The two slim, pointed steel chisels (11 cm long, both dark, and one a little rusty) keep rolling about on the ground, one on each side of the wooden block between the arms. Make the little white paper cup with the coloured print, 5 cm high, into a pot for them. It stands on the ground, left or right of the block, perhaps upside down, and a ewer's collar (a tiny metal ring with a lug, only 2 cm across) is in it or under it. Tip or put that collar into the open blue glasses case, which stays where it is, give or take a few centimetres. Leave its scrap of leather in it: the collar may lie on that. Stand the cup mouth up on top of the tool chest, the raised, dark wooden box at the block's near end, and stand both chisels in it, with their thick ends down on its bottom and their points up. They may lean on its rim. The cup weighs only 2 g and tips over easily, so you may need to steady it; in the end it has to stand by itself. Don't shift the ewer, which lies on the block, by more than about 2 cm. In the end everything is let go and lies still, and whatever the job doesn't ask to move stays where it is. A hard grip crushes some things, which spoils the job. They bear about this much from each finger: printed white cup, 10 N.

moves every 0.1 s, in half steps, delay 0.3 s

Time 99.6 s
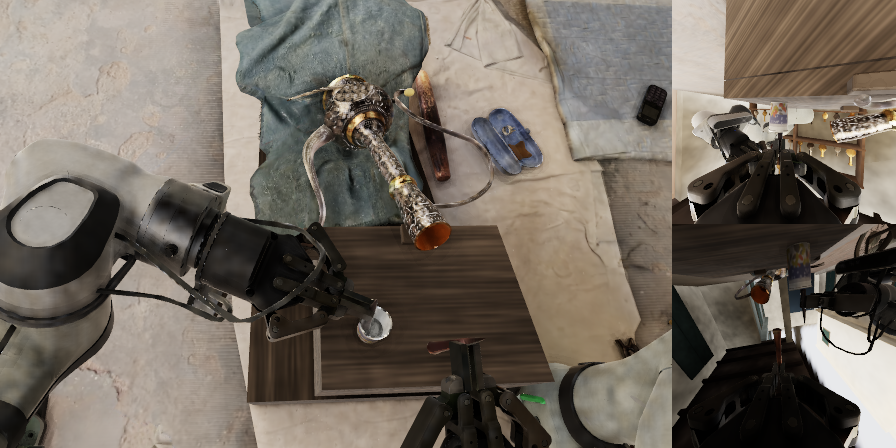C568 R533599264488470594402490484007e656587199 L518622275594514468532504595006e408576193

R460510495501490490494
R463506491501490492494
R465504489499490494494
R465504487499490494494
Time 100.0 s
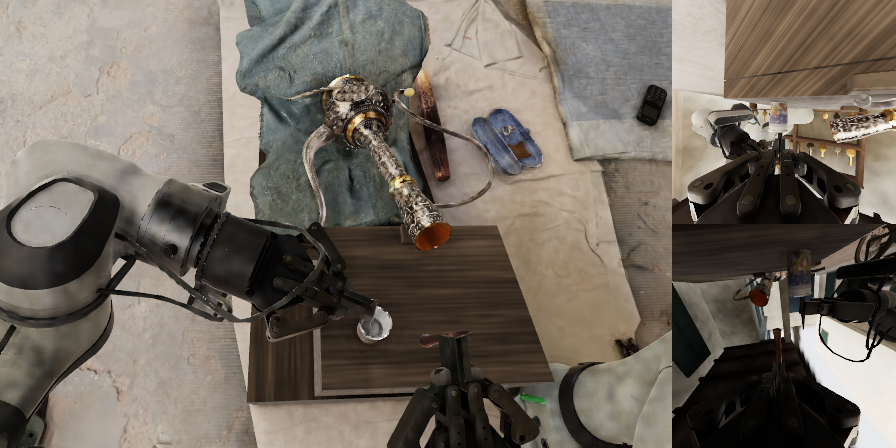C568 R531601266487469594401493484007e654587198 L518622275594514468532504595006e408576193

R467504487499490494494
R465504487499490494494
R471504488499492494494
R479504492496494496494
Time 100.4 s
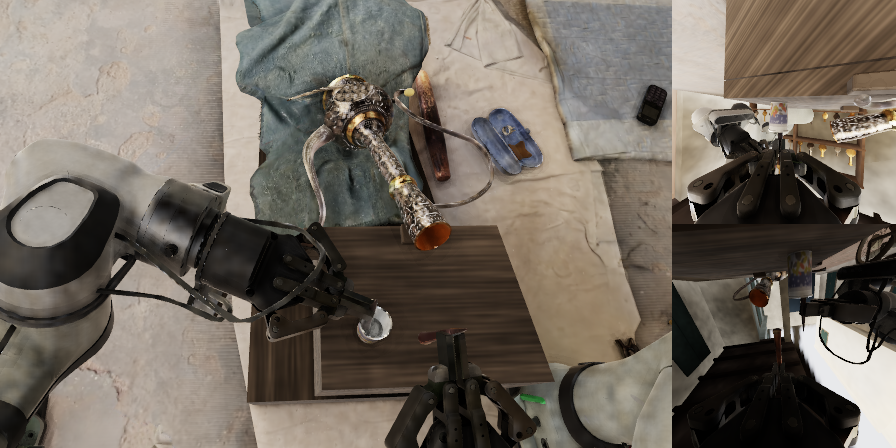C568 R531601266486468594402494484007e653586197 L518622275594514468532504595006e408576193

R486504495
R492502497
hold
R502496500
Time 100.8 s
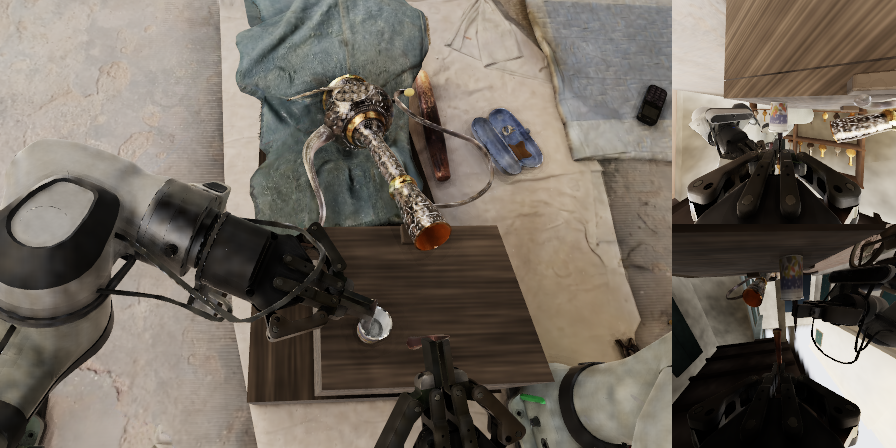C568 R527602264482469593402497480007e652585198 L518622275594514468532504595006e408576193

R506494501
R506494499
R506496499
R506496499
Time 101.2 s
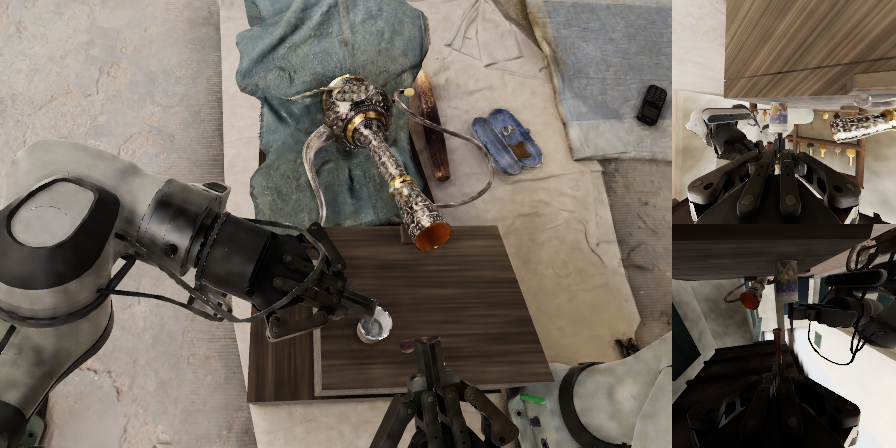C568 R526602264482471594402497480007e651583199 L518622275594514468532504595006e408576193

R502500504
R497506510
R490512519
R484518527
R484520527
R480524526
R480524524
R482524523
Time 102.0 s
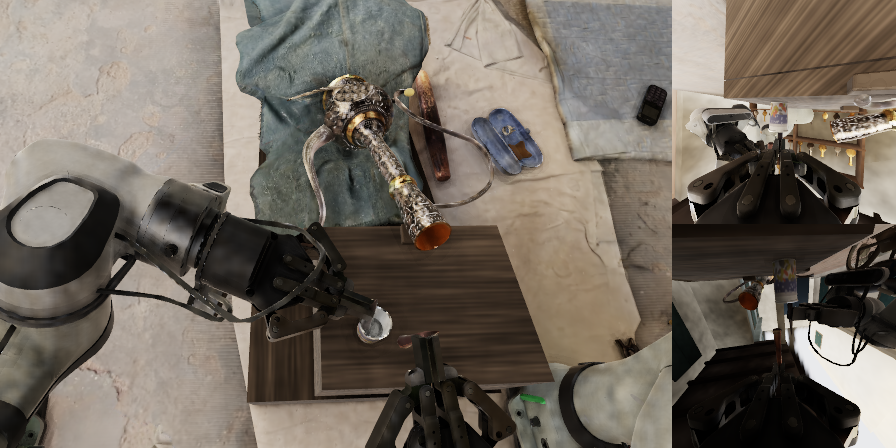C568 R525602266482470594402496480007e650583198 L518622275594514468532504595006e408576193

R482524521
R484524519
R485524517
R487524515
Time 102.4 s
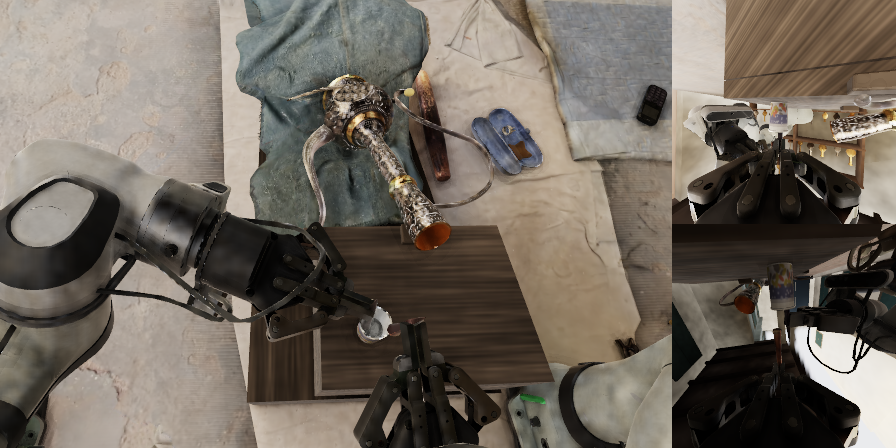C568 R524604269483470594402495480007e647583196 L518622275594514468532504595006e408576193

R487524513
R489520509
R491516507
R493514507
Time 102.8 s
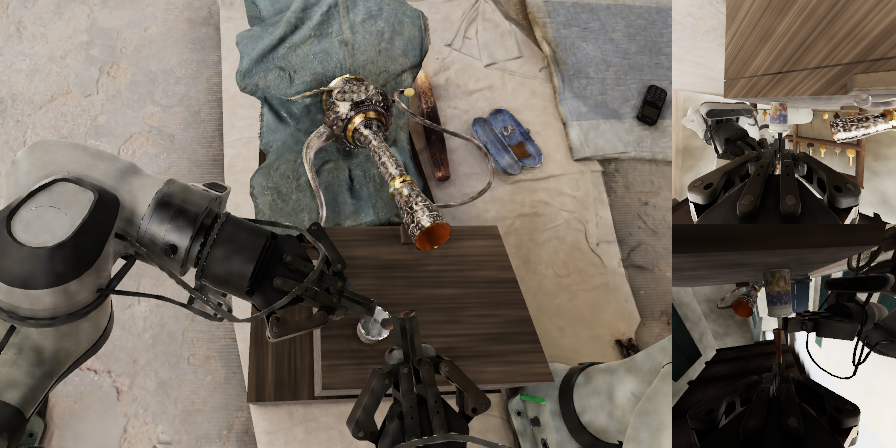C568 R522606270483470594402496480007e645583195 L518622275594514468532504595006e408576193

R494512505
R494512505
R494512505
R496508506
R498504504
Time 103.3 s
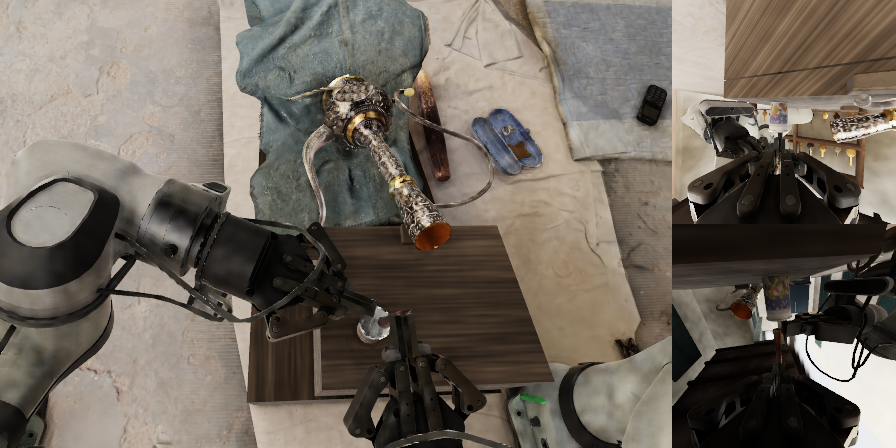C568 R522607271482470594402496480007e644583195 L518622275594514468532504595006e408576193

hold
hold
hold
hold
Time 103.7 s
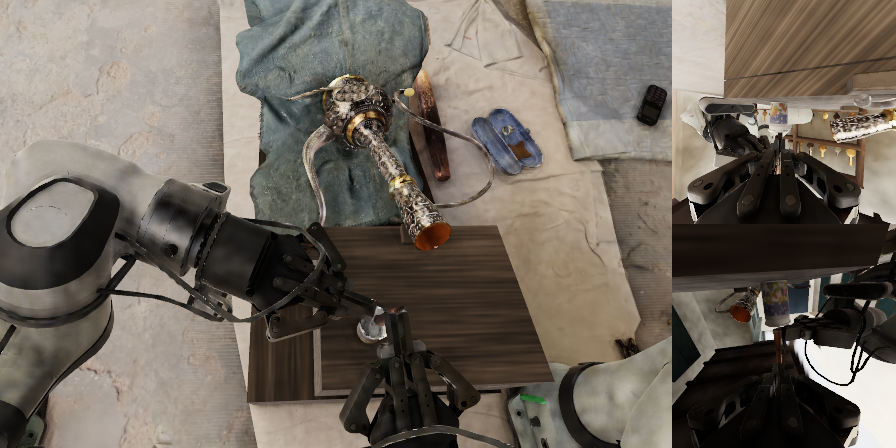C568 R521608272482470594402496480007e643583195 L518622275594514468532504595006e408576193

R502502498
R502504498
R502508498
R502512498
R504516500
R506518502
R506522504
R508524505
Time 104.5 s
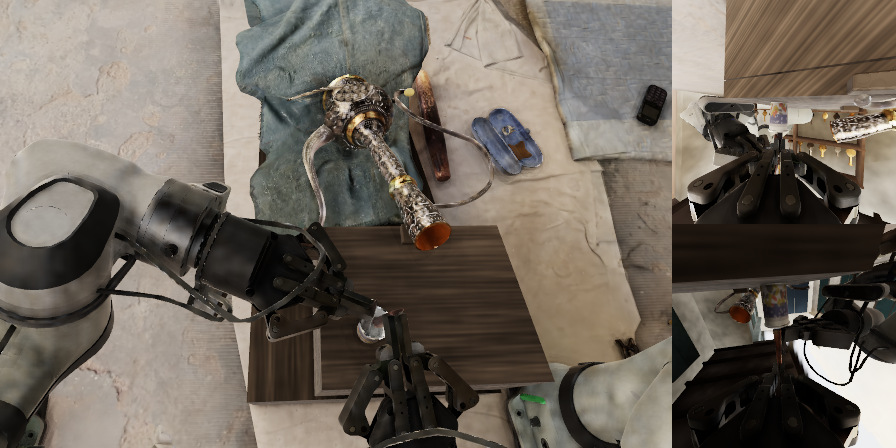C568 R521609271481469593402497479007e643583194 L518622275594514468532504595006e408576193

R508522505
R508522505
R510524503
R510524503
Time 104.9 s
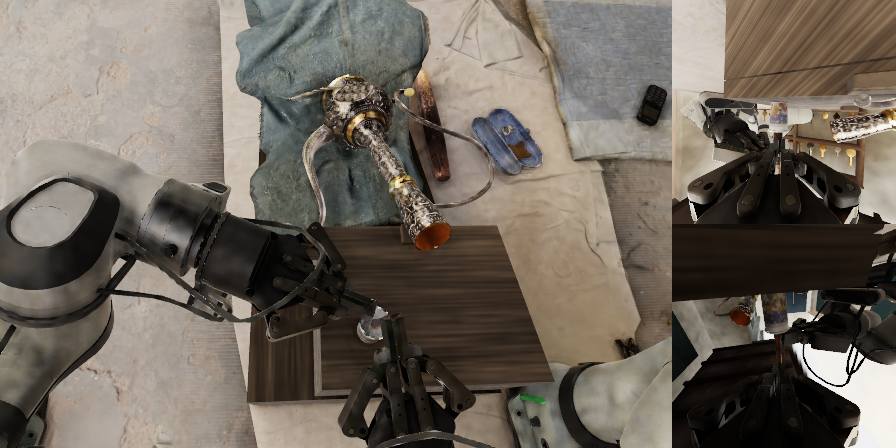C568 R521611271480469593402497478007e642583194 L518622275594514468532504595006e408576193

R512526503496504502494
R514528505496506502494
R514526505496506502494
R516528505496506504494
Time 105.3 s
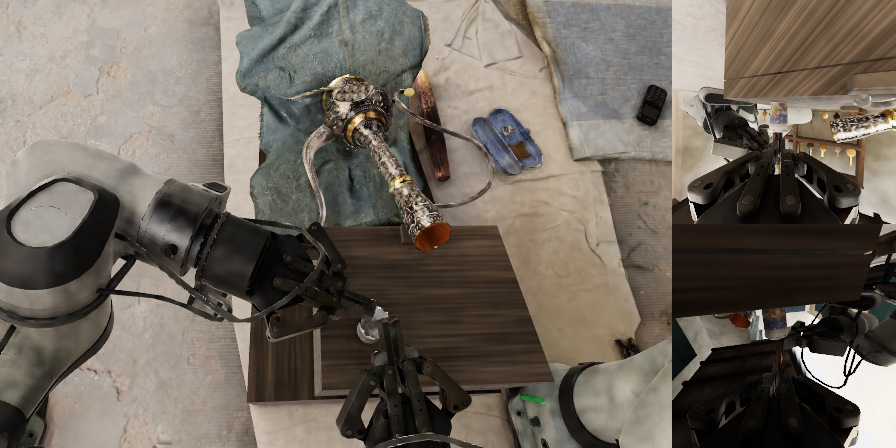C568 R520613270479468592403498477007e641583193 L518622275594514468532504595006e408576193

R516530505494506503494
R518528505494506503494
R518528505494508501494
R516530505494508501494
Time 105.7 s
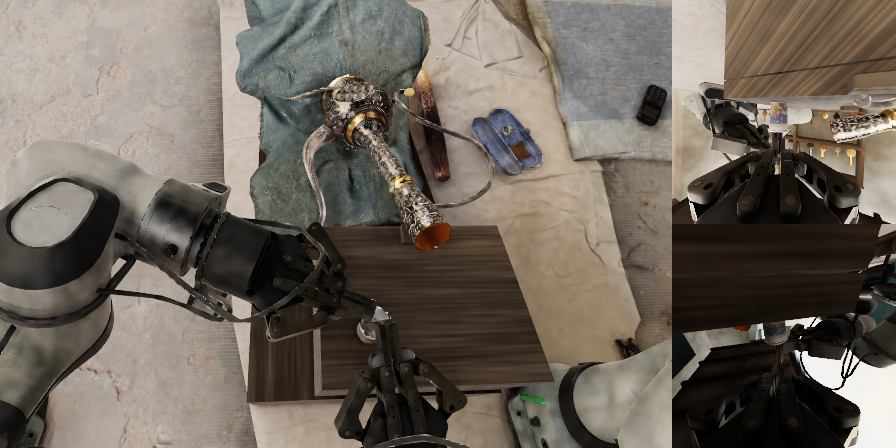C568 R520615270479467592403498477007e640583193 L518622275594514468532504595006e408576193

R516526505494508501493
R516524505494508503494
R516522505494506503494
R516520505494506503493
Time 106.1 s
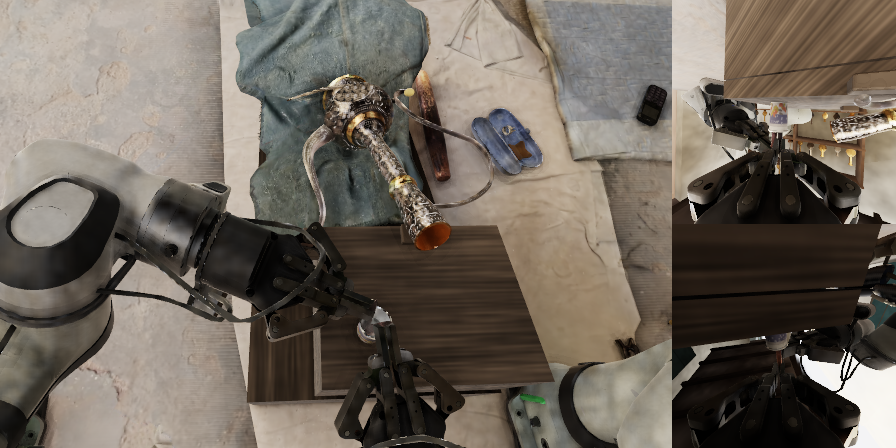C568 R520618270479467592403498477007e639584192 L518622275594514468532504595006e408576193

R514518505494506501494
R516516505494508501493
R516514505494508501493
R516514505494508501493
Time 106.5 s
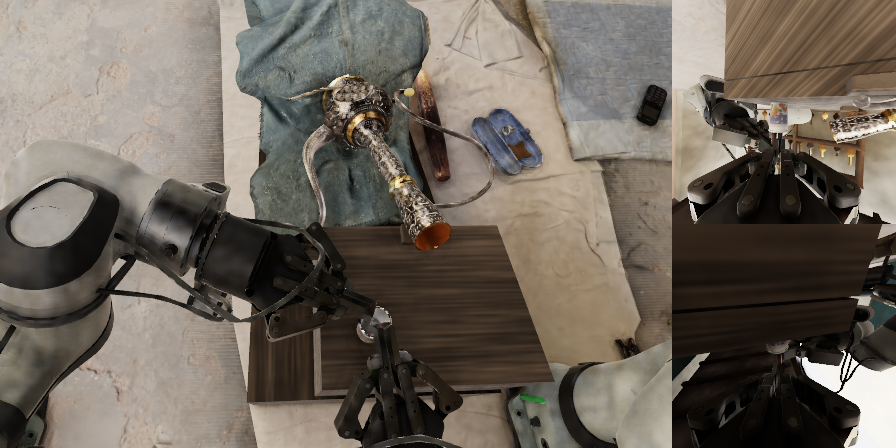C568 R520619270479467592403497477007e638584192 L518622275594514468532504595006e408576193

R516514505494508501493
R512510503496506502493
R508504501
R504498498
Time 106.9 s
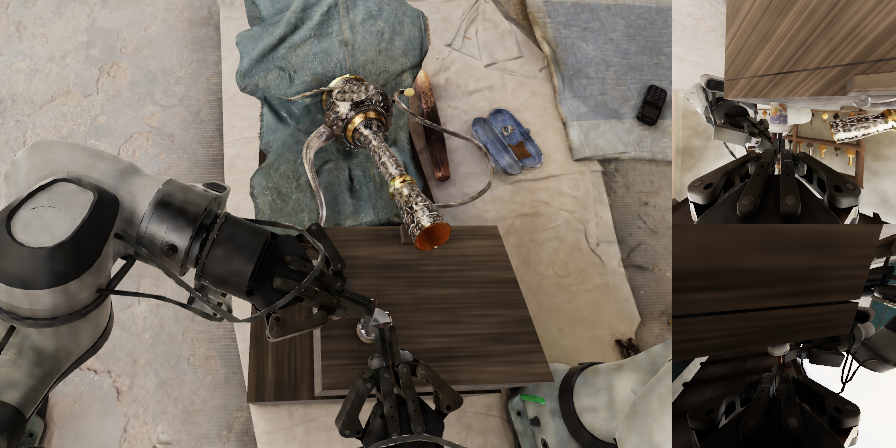C568 R521620271480469593402497478007e638584192 L518622275594514468532504595006e408576193

R502496498
R500496498
R498496498
R498496498
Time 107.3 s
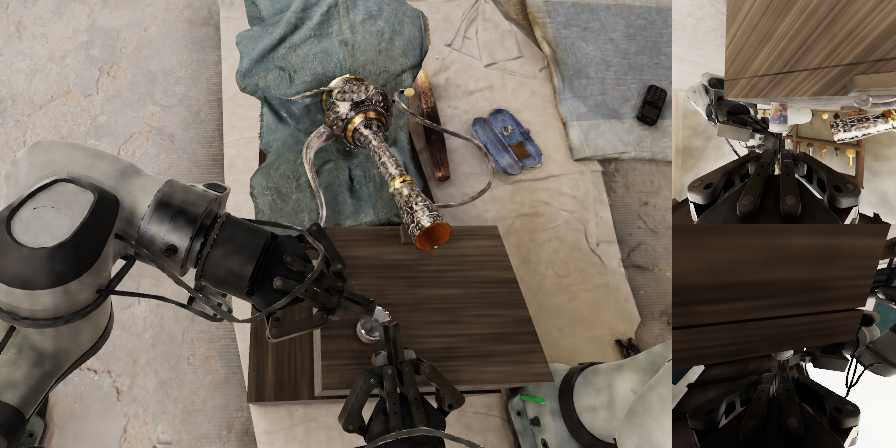C568 R522621271482470594402496480007e638584191 L518622275594514468532504595006e408576193

R498496498
R500496498
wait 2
R500498500500500500514 L500500500500500498514
R500498500500500500506 L502500500500500498507
R500498500500500500507 L500500500500500500507
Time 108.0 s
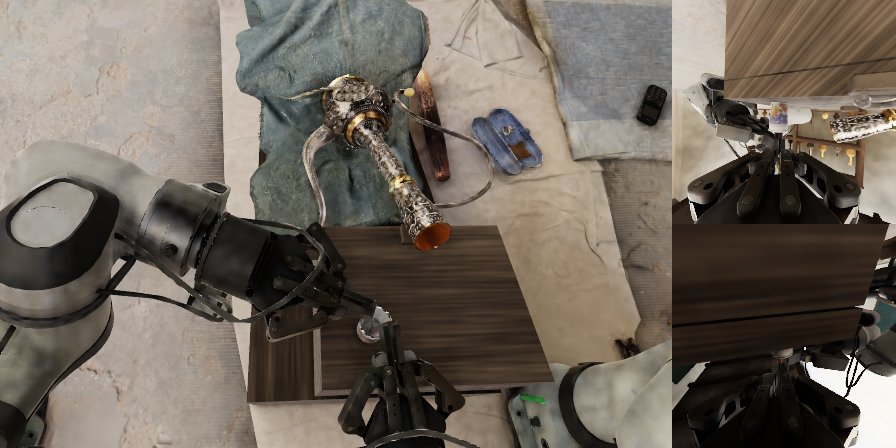C568 R522621271482470594402496480007e638584191 L518622275594514468532504595006e408576193

hold
hold
hold
hold
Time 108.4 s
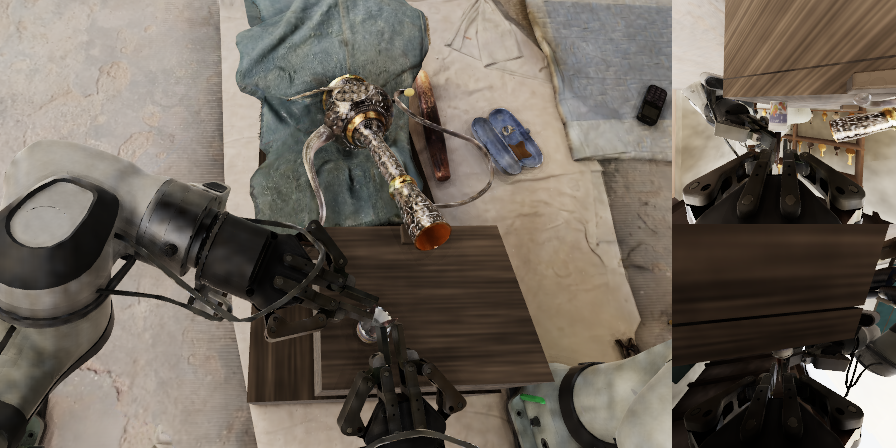C568 R522621271482470594402496480013e638584191 L518622275594514468532504595013e408576193

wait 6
R500500496
R501500494 L498502500
R503504484 L492502503
R506506476 L486502505
R509506461 L473498508
R511506447 L461496513
R513484439 L448484516
R513464437 L442476517
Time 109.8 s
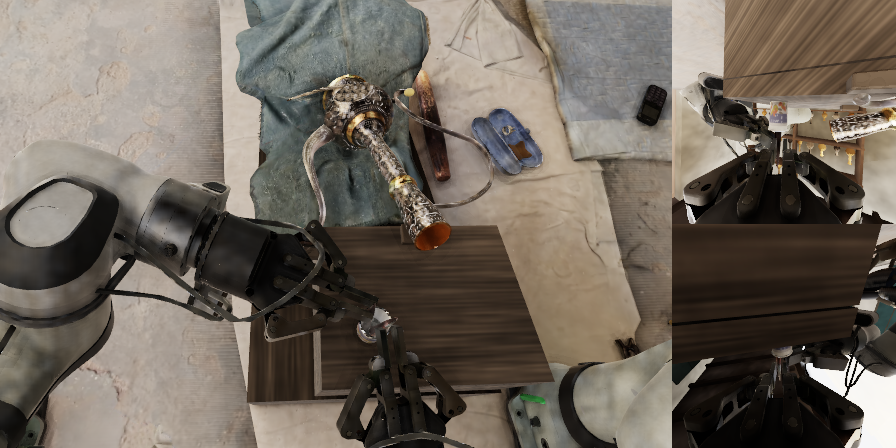C568 R522621269483471594402496481013e639584191 L518622276594514468532504595013e408576193

R510466455 L455482512e488496497
R509454469 L459464509e483500491
R508442481 L461448505
R507452491 L468446501
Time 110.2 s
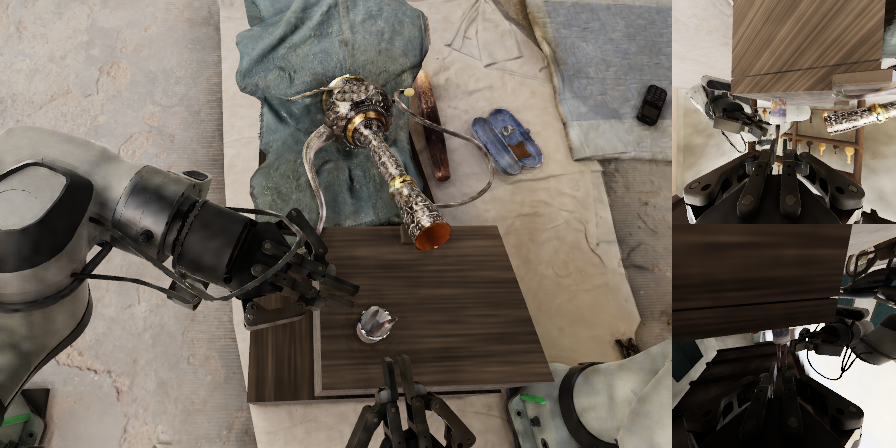C568 R523618260482470594402496480013e641584193 L511618279594513468532504595013e407575194

R503466492 L476454500
R501480494 L486470497
R498488498506498501500 L490478495499500506500
R498488498506498501500 L492480495499500508500
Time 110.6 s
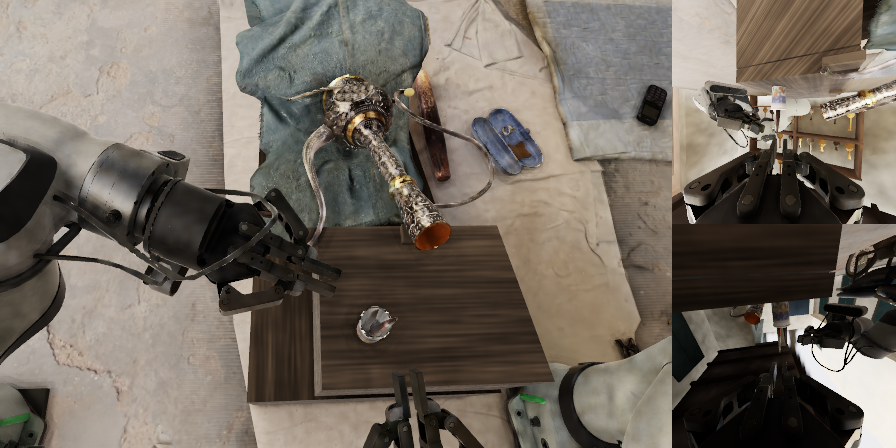C568 R525612258483472595402495481013e645583195 L507611280594511468532503595013e404574194

R498488498506498501500 L492480497499500508500
R498490498506498501500 L494480499499498508500
R498490498506498501500 L496486500499498506500
R498492498506498501500 L496490498498498506500e497510488
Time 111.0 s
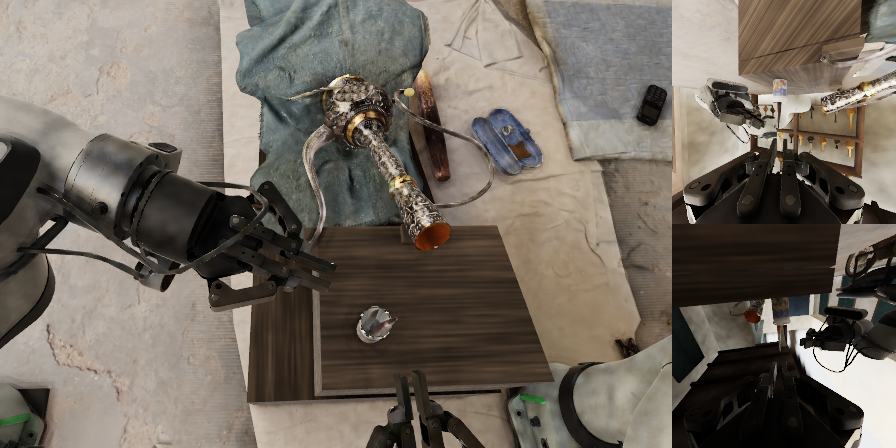C568 R525612258483472595402495481013e645583195 L506608280594511467533502594013e404574193

R498494500 L496496498497498508500e499508490
L496496498497498508500
L498498500497498508500
L498498502498498506500
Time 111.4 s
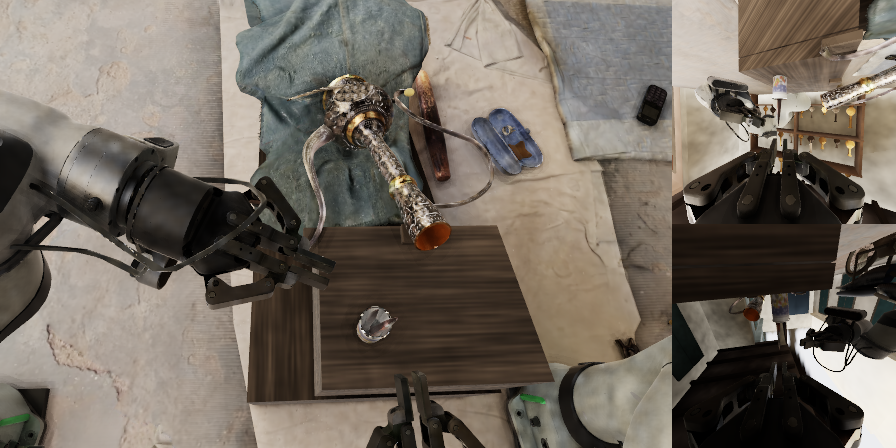C568 R524611258483470594402496481013e645583195 L506607280594511467533502594013e403574192

L500498502499498506500
hold
hold
hold
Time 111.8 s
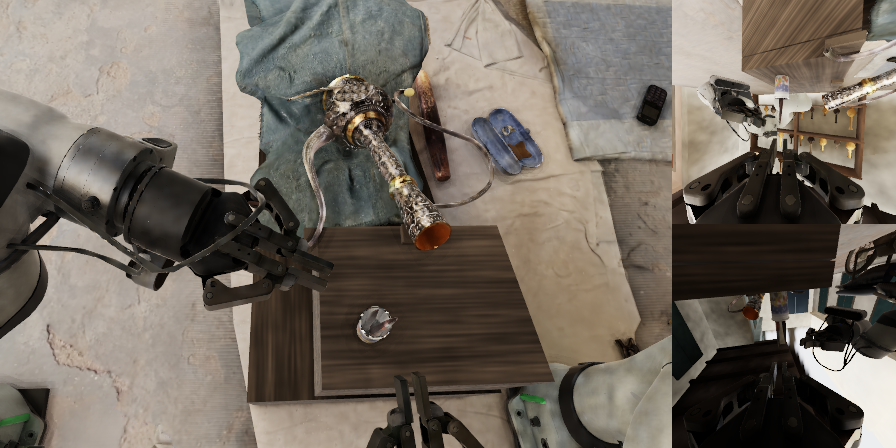C568 R524611258482470594402496480013e645583195 L505606279594512467533504594013e403575192

hold
hold
hold
hold
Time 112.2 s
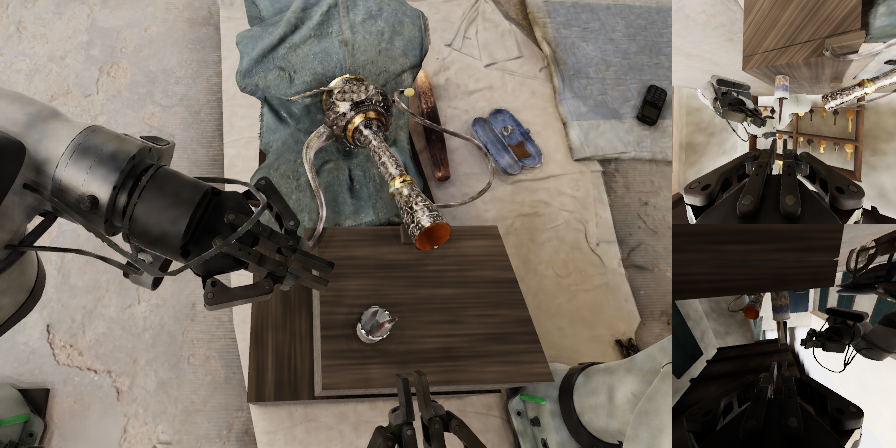C568 R525611258483469594402496481013e645584195 L505606279594514468532504595013e403576191

hold
hold
hold
hold
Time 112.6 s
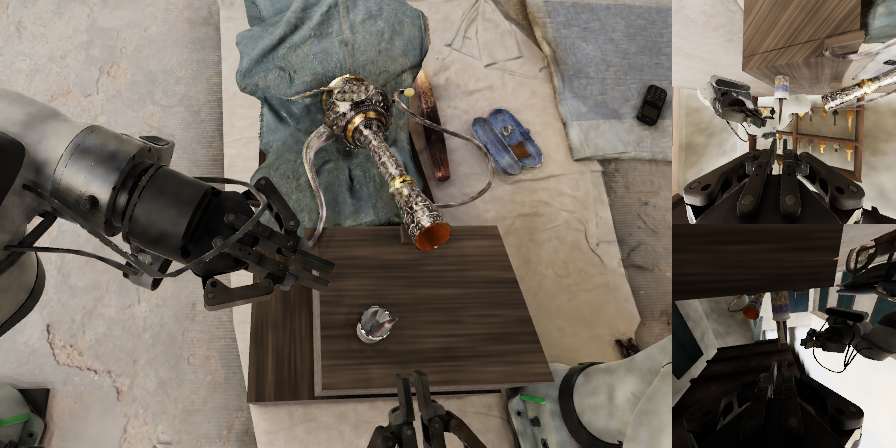C568 R525611258483469594402496480013e645584195 L505606279594514468532504595013e403576191

hold
hold
hold
hold
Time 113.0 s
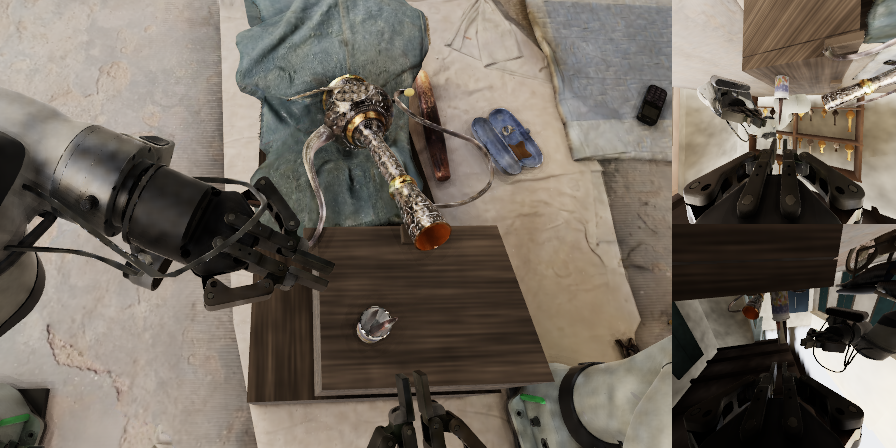C568 R525611258483469594402496480013e645584195 L505606279594514468532504595013e403576191

hold
hold
hold
hold
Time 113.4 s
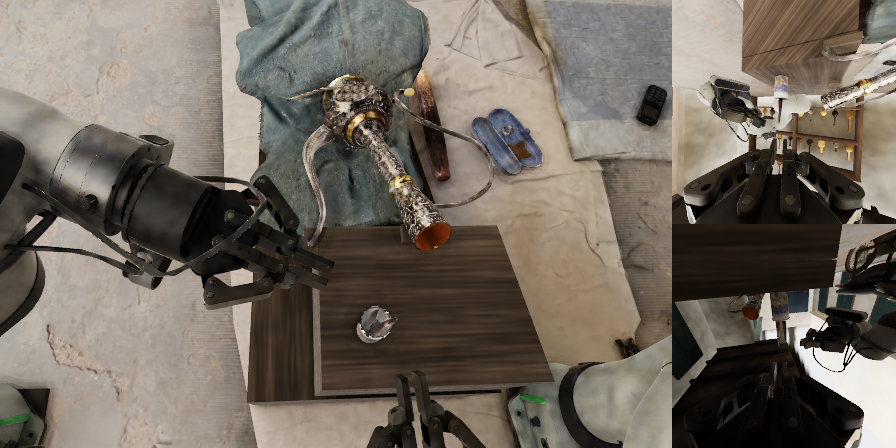C568 R524611258482469594402496480013e645584195 L505606280594514468532504595013e403576191

done
